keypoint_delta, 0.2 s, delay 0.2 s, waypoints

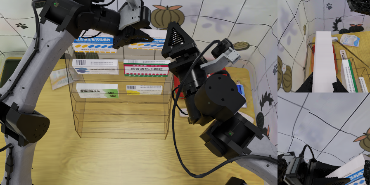R 99 446 366, -20 -11 98, 47 86 19, 94. L 36 520 430, 89 46 3, -7 19 -98, 18. Camera 869, 1 89 45, 100 -1 0

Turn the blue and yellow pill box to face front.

R499499499501498502504507501 L496494498500500507498501498
